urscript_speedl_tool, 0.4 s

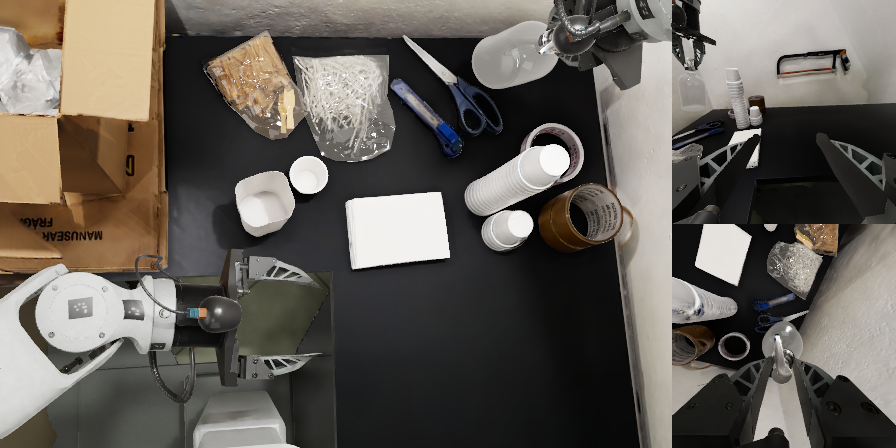R 356 684 339, -9 97 21, -44 -23 87, 26. L 84 768 19, 97 24 -1, -1 0 -100, 81. Camera 921, 14 98 16, 99 -14 0

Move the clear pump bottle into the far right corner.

speedl(in_tool([-0.153, -0.023, 0.097, 0.15, -0.13, -0.29]), a=5) # right
rq_move(255) # right
speedl(in_tool([0.000, 0.000, 0.000, 0.00, 0.00, 0.00]), a=5) # left
rq_move(1) # left
